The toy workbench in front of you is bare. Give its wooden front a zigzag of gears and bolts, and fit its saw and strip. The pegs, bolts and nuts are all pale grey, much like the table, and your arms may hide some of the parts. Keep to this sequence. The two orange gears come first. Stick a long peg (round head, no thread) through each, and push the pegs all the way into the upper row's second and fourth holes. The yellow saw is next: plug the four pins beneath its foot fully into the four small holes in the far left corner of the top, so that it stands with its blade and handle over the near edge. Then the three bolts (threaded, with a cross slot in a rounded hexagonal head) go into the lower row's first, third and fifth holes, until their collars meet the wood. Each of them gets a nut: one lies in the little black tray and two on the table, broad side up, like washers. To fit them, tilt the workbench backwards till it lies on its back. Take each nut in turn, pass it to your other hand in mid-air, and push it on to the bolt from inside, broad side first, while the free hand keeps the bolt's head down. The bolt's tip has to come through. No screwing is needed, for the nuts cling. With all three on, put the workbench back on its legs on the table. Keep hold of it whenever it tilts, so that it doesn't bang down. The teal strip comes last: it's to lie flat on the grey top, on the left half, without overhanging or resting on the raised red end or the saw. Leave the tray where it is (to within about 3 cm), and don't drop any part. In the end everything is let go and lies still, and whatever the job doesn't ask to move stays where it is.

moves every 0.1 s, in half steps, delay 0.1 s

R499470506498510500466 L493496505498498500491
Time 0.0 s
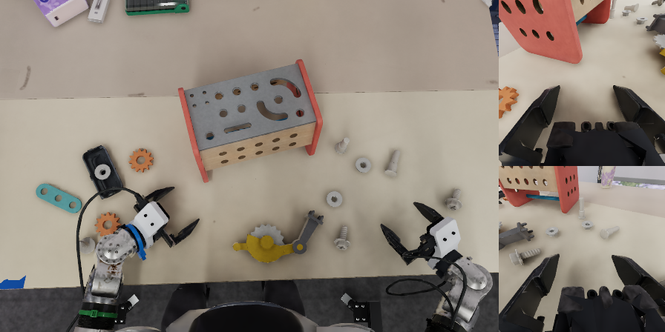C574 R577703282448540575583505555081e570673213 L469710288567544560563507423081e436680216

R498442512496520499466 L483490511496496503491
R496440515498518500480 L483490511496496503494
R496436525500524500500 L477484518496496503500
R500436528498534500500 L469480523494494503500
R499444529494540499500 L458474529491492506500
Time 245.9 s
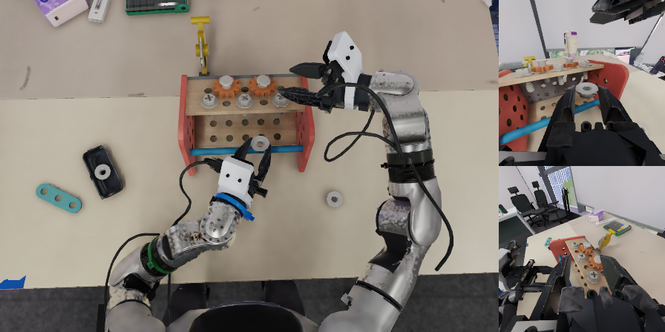C574 R517651329411534530537519591044e559642271 L507672310538518591592492463032e452682252

R503520518506492477500 L540546534478488502490
R504526514506494475500 L527542540485492505490
R501526508508496474500 L521532543492494503490
R497520507506496477500 L522524539
R495516505507496479500 L520520533
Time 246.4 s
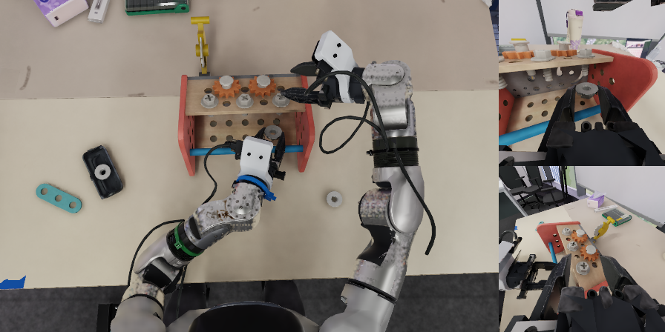C574 R517660332417550526535510593044e552640274 L514681320531529591595488472032e462680256

R499518506507498479500 L517514528
R497514505507496481500 L516510526
R494510503506496485500 L515508520
R496510501504498489500 L513506516
R498506500505500495500 L512504514
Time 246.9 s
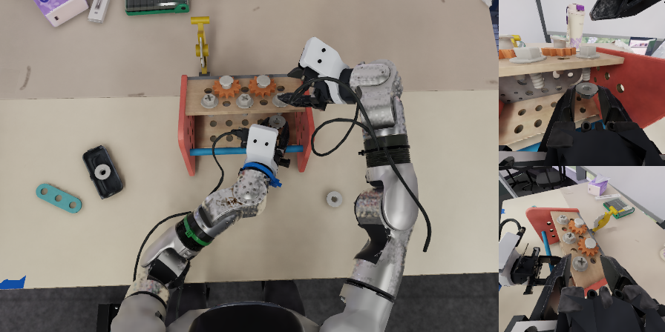C574 R517665333423559526534503594044e551641274 L516683325530530591595488472032e465679258

R498506498503498495500 L512502514
R502504498 L512500514
R502502500 L512500512
L511500506
R500490502 L509498503
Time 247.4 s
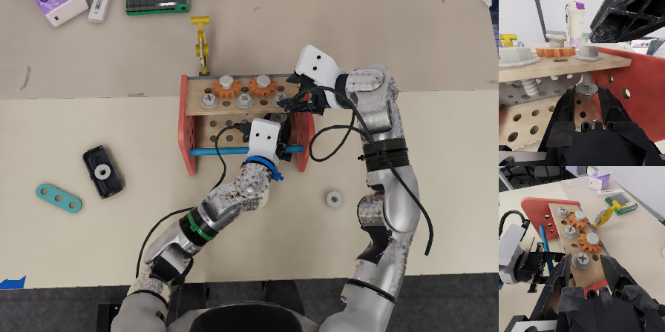C574 R517669332425561525533502594044e552643274 L517685328530530590595488472032e466678260

R498488502 L508496501
R498488502 L508496499
R500488502 L508494499
R500488502 L508494499
R498490502 L506496499
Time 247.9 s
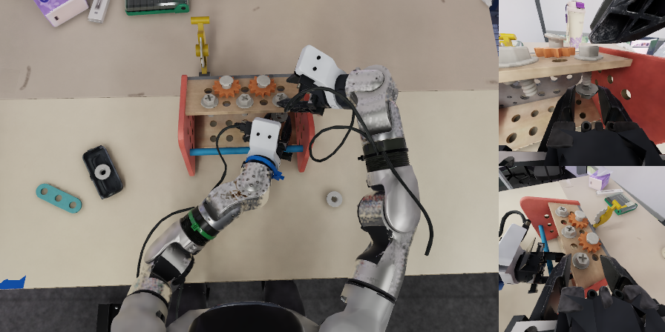C574 R517668332425561525533501594044e553643274 L517684328530530591595488472032e467678260

R500492502 L504498499
R500494500
hold
hold
hold
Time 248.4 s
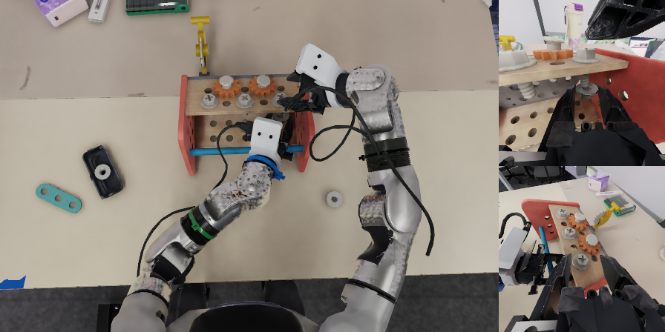C574 R517667332425560526533501594044e553642274 L518684328531529590595488471032e467677260

hold
R500500500500500500460
R500500500500500500460
R502506498500500500470 L500500500502500500490
R502512498500502500490 L498500500504500497490
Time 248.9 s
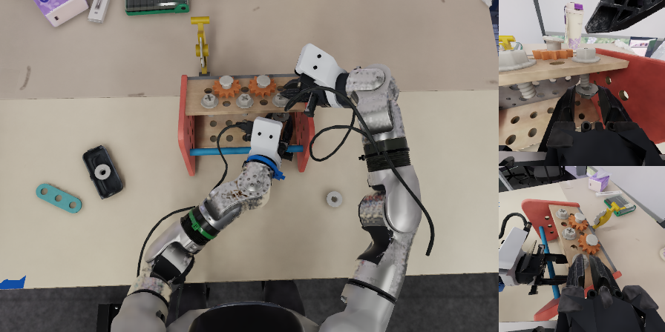C574 R517667332425560526533501594005e553642274 L518684328531529590595488471032e467677260

R501512496 L498498502
R501512496 L496502501
R501510496 L494502503502500500490
R501510496 L496500501504500499490
R500508498 L496500501
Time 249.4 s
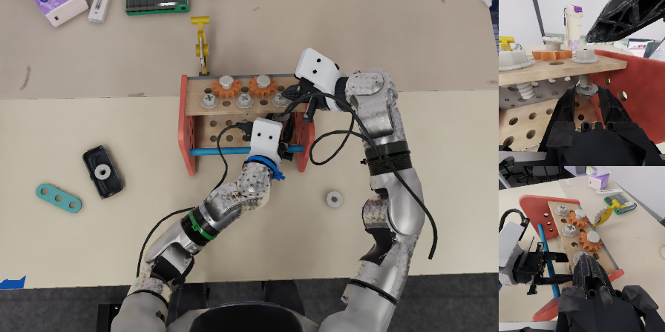C574 R517669331425561527534501594000e554644273 L518684328532527591595488471032e466678260

R500508498 L496500501506500499490
R502508498
R500508498
hold
hold
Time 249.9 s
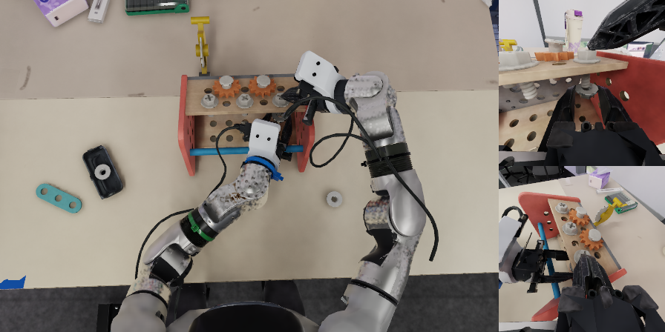C574 R517670331425561527534501594000e555644273 L517683328532525592595488470032e466678259

hold
L498502502
hold
hold
hold
hold
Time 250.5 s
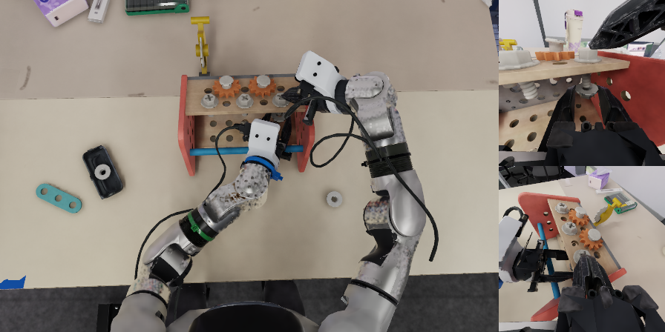C574 R517671331425560527534501594000e555645272 L517684329532524592595488470032e466678259

hold
L498498500
L498496500
L500494502
L500490502
L500488502
L502486502502500498490
L503484504505500495490
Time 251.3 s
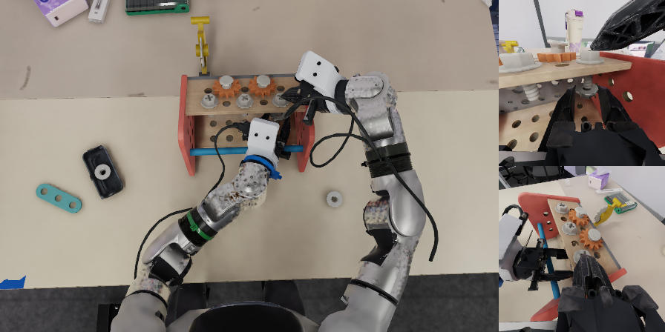C574 R517671331425560527534501594000e555645272 L517683329532525592595489470032e466678259

L503480504509500494490
L501478506511498494490
L501482506512498496490
L499482506512498496490
L501480506512498496490
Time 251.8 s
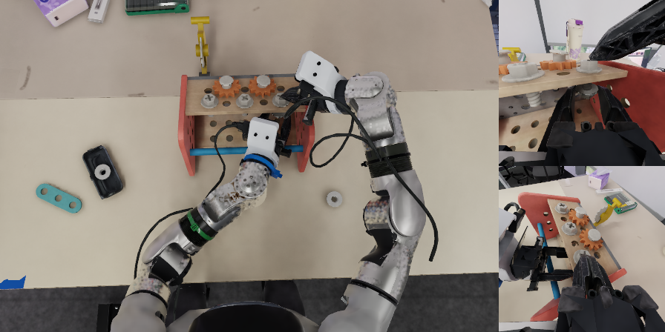C574 R517671331425560527534501594000e555645272 L517680330532517593595488470032e466678259

L501488504508498497490
L500492502
L500494500
L500496500
hold
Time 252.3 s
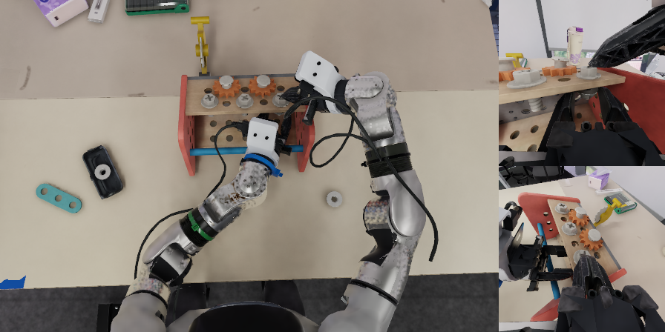C574 R517670331425560527534501594000e555644272 L517679330531514594595488470032e466678259

hold
R502484498500500500540 L502498500500500500514
R504468497500500500540 L502498500500500500513
R516448483499494496535 L502498500500500500510
R528432475501492492515
R528440475501492492500
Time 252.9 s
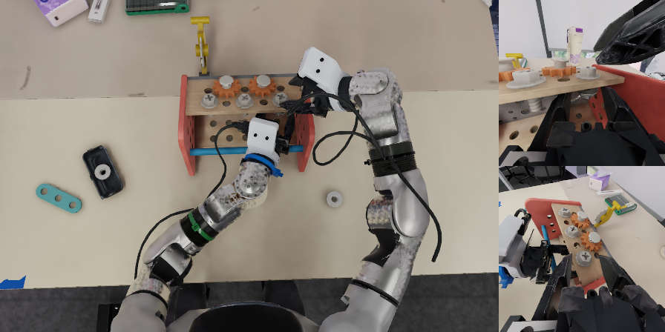C574 R520663329425561525532501595044e557641272 L517679330531514594595488470043e466678259

R532462460500486486500 L496496486
R544478446499480480500 L490494473
R537484454501482482500 L492494473
R531504453501480482500 L490496461
R534522450501478480500 L484498448
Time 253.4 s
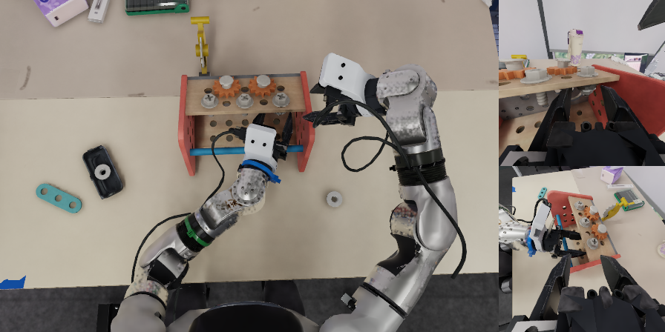C574 R527659320430569516523500597045e562637268 L515677327531513594595488471043e463680257

R537526452501480480500 L485496444
R535532452503480481500 L478488451501508506500
R537538452503480481500 L470484454502514514500
R535540452501480482500e529494465 L467484459503516518500
R533542454501480482500e525492466 L466488465501516520500
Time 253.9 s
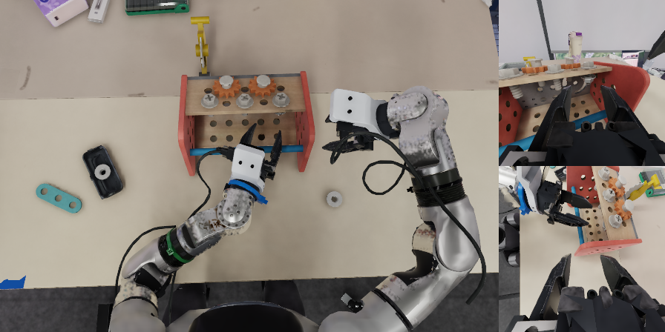C574 R537668308441580505507499600045e570638260 L509674316535513593594496465043e454681253

R533548454501480484500 L463488472502518522500
R530548457500482486500 L466492475502518522500
R528550461502482488500 L466500465502520522500
R529556465502484488500 L464506455503520522500
R529556467504486487500 L464510453503518520500
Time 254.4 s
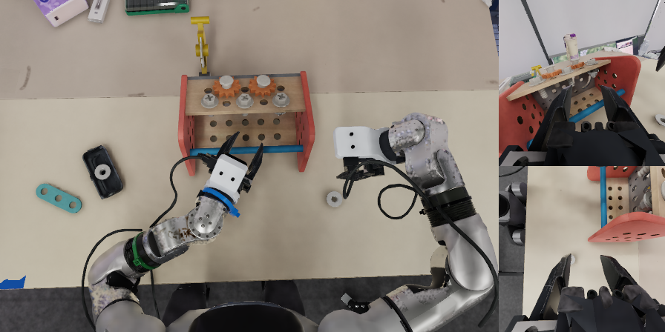C574 R543680298450586496494501600045e574638254 L500673310543517589588514454043e441676251

R526556474504488487500 L465516447503518520500
R523556478504490489500 L468520442503518520500
R520552483503492491500 L471516444505516517500
R518540489503494493500 L479512457504512514500
R515530492503494493500 L484512464504510512500
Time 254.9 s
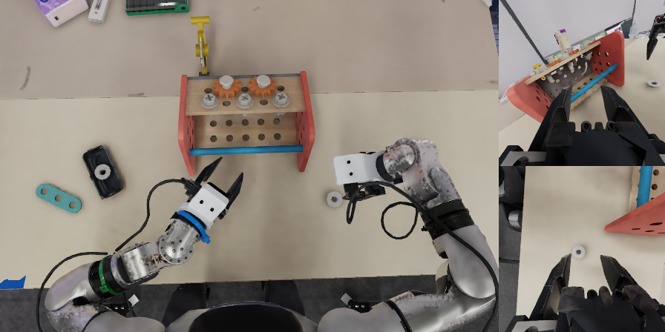C574 R547692292456590492486502599045e576641251 L493676298551522583579527444043e429671242

R513526494503496495500 L485512470504508510500
R512522496 L486512474501506508500
R510518496502498498500 L486512478501504508500
R508514499 L489510482501504506500
R508512499 L489512483501504506500
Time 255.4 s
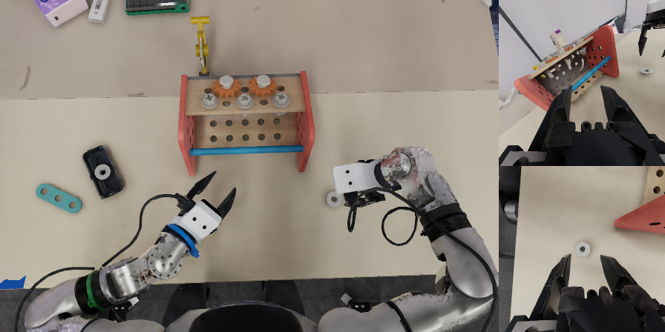C574 R549697291458590491483502599045e576642250 L491678293554523581575532442043e425667236

R508512499502500498500 L489510483499504506500
R508512499 L489512483499504506500e484474490
R508510499502498498500 L492510485499502506500e487474494
R506506501 L492510491
R504502501 L495508495
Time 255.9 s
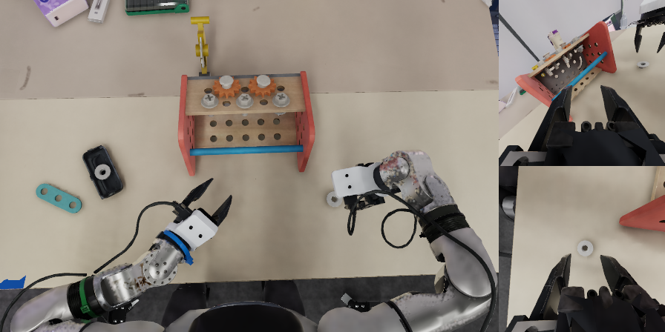C574 R549700290459591491482502598045e576643250 L490679290555524580572535440043e423663234

R504500501 L493506497
R504500501 L493508497
R506500501 L494508499
R504500501 L494508499
R504498501 L496506499
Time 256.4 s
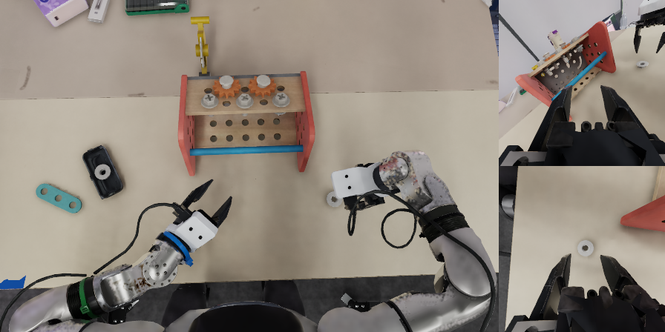C574 R550700290460591491481502598045e576643250 L489679290555524580572536440043e423663234

R502498502 L496506499
L498504500
hold
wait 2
R496514501500502500509
R492526501500502500509
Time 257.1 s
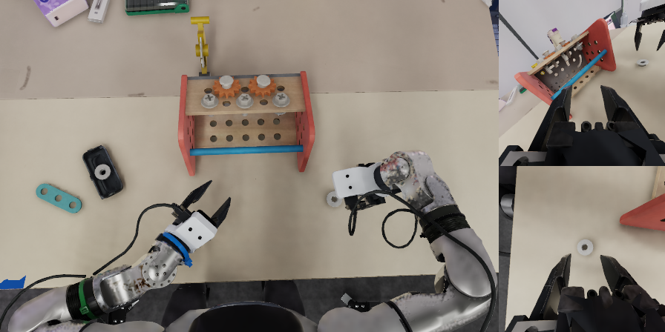C574 R550700290460591491482501598047e576643250 L489680290555525580572536440043e422663234

R490530500500500500505
R490528500
R492524499
R493522497
R493520497
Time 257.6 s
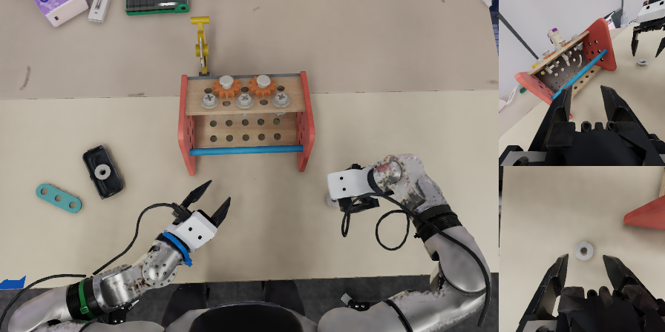C574 R548705290460591492483501598053e576646251 L489680290555525580572536440043e422663234

R493518497
R491518497
R491518497
R493514497
R497508496
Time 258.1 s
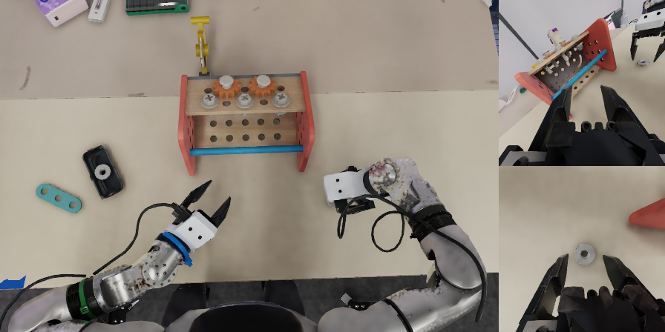C574 R547708290460591492483500598053e575647252 L489680290555525580572536440043e422663234

R497504496
R497504496
R497504496
R497504496
R498502498
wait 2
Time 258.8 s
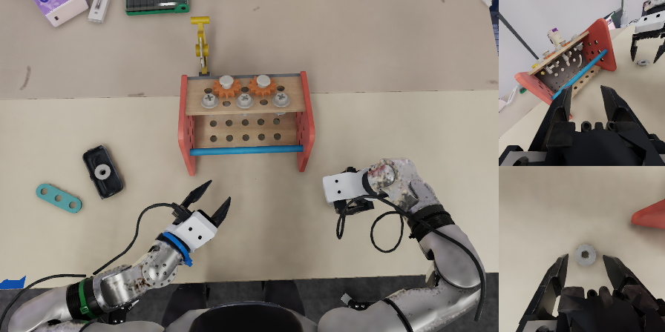C574 R547709290460591492482501598053e575648252 L489680290555525580572536440043e422663234

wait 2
R498500500500500500460 L500498502
R498500500500500500460 L499494504502502502500
R500500500500500500460 L499492508
R500500500500500498469 L498492511504500501500
R500500500500500500469 L498490512504500501500
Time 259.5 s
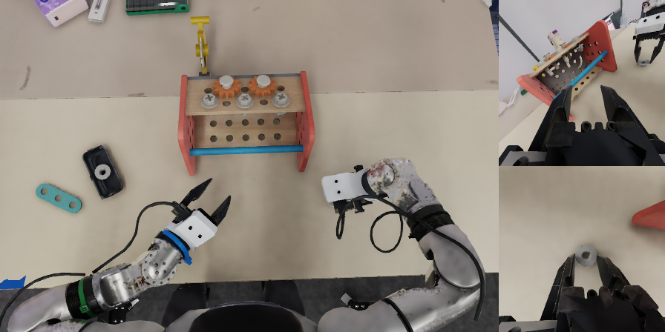C574 R547709290460591492482501598032e575648252 L489679291555524580571538440043e422662235

R500500500500500500469 L498492512505500503500
R500482500 L498488514505500503500
R498462500 L498490514505500503500e499486516
R484442501499510506490 L498490512505500503500e498486514
R464430500498518512490 L498494511505500503500
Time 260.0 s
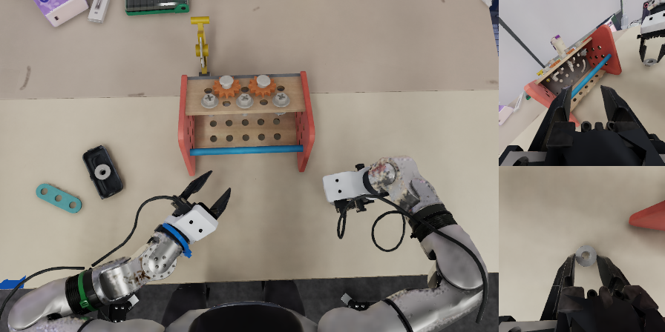C574 R547704290460591492483501599032e576645252 L489676294555521581569542441043e423662237

R457436499496520515490 L497498507
R449438498497522519490 L497496507505500503500
R443438499495528521490 L499496504505500503500
R449444500497526519490 L496498503505500505500
R447446500497526519490 L496500501507500505500
